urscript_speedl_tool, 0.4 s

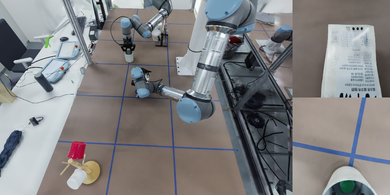R -166 939 1204, 0 100 0, -99 0 -12, 38. L -38 979 811, 7 93 37, 98 1 -20, 88. Camera 1028, 0 81 58, 100 0 0

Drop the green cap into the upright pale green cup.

speedl(in_tool([-0.094, -0.001, -0.149, 0.00, 0.01, 0.00]), a=5) # right
rq_move(23) # right
speedl(in_tool([0.019, -0.001, -0.148, 0.00, 0.00, 0.00]), a=5) # left
rq_move(0) # left
